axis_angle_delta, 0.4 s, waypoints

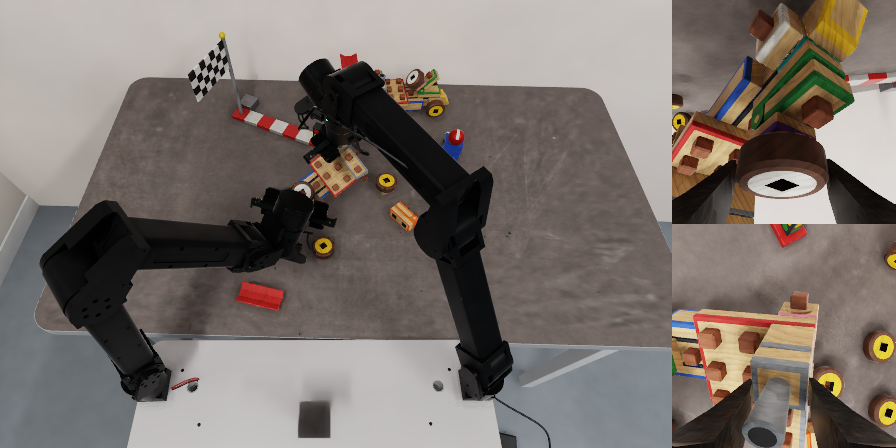R 439 -51 190, 40 -1 -92, 55 -80 25, 32. L 364 33 123, 88 -16 -45, 24 96 13, 51. Camera -142 -32 836, 52 -1 -86, 0 -100 1

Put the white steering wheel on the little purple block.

right position: 0.1 0.0 0.0; rotation: -0.44 0.90 0.05 0.4; gripper: 0.0
left position: -0.1 0.0 -0.1; rotation: -0.84 -0.52 -0.16 0.4; gripper: 6.4
